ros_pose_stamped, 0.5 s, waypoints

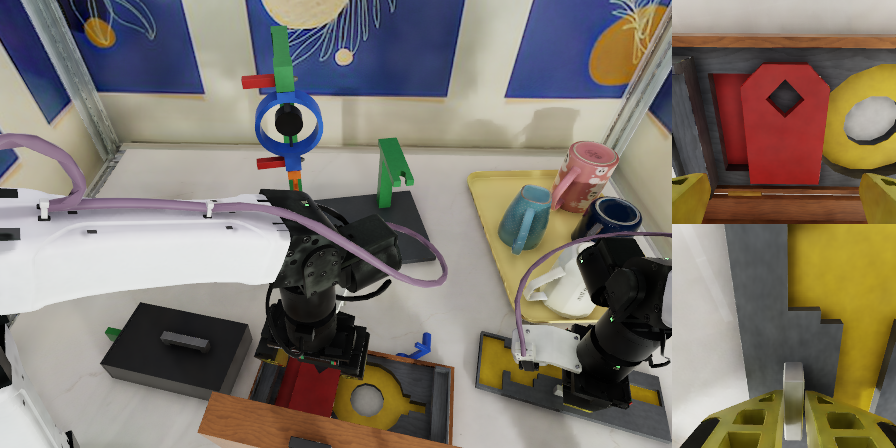R 178 -313 26, 2 0 -100, 96 -26 2, 9. L 172 37 84, -1 0 -100, -16 -99 0, 76. Camera -81 -9 606, 70 4 -71, 5 -100 -1
right_pose: {position: {x: 0.1780, y: -0.3133, z: 0.0260}, orientation: {x: 0.794, y: 0.607, z: 0.007, w: 0.005}}
right_gripper: {position: 0.0089}
left_pose: {position: {x: 0.1723, y: 0.0375, z: 0.0841}, orientation: {x: 0.997, y: -0.079, z: -0.006, w: 0.001}}
left_gripper: {position: 0.0759}

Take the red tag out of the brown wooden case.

right_pose: {position: {x: 0.1793, y: -0.3134, z: 0.0254}, orientation: {x: 0.794, y: 0.607, z: 0.007, w: 0.005}}
right_gripper: {position: 0.0241}
left_pose: {position: {x: 0.1753, y: 0.0346, z: 0.0474}, orientation: {x: 0.996, y: -0.084, z: 0.005, w: 0.009}}
left_gripper: {position: 0.0763}
